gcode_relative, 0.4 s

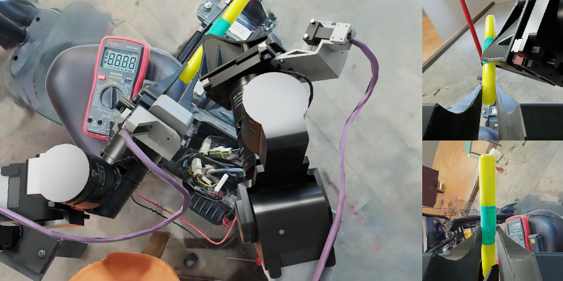R 378 21 468, 79 57 -23, 18 -57 -80, 16. L 329 36 455, 98 -13 14, -9 -96 -27, 15. Camera 131 -101 993, 24 13 -96, 46 -89 0

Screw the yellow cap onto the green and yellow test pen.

T1 G91 G1 X-0.4 Y0.8 Z0.2 A-2.2 B0.2 C-0.7 S0.0
T2 G91 G1 X-1.2 Y-1.3 Z-0.5 A3.8 B-0.8 C1.3 S8.4
